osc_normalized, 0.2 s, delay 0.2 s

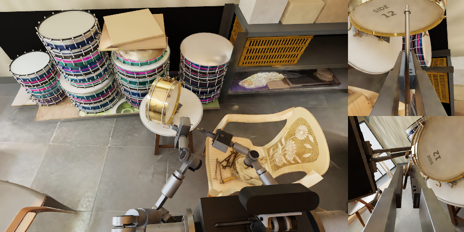R 533 30 365, 55 84 1, 71 -46 -53, 9. L 607 138 373, 92 -5 -39, 37 -26 89, 5. Camera -46 230 1328, 58 -4 -81, -7 -100 1

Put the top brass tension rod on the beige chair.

[0.005, 0.000, 0.008, -0.240, -0.382, -0.013, 1.00, 0.000, 0.000, 0.000, 0.000, 0.000, 0.000, 1.00]
